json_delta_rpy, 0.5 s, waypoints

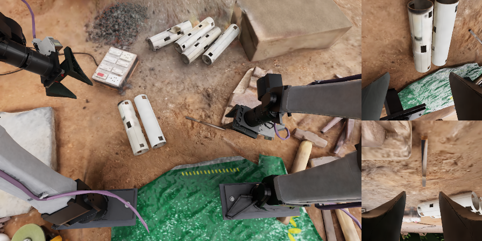R 260 -195 95, 10 23 -97, -92 39 0, 43. L 357 313 210, 15 -43 -89, 31 -84 45, 78. Camera 52 1 661, 36 -3 -93, -5 -100 1

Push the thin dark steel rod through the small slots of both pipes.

{"right": {"position": {"x": -11.1, "y": -5.1, "z": -6.1}, "rotation": {"roll": -0.8, "pitch": 0.9, "yaw": -0.2}}, "left": {"position": {"x": 0.0, "y": -0.1, "z": 0.0}, "grip": 0.91}}
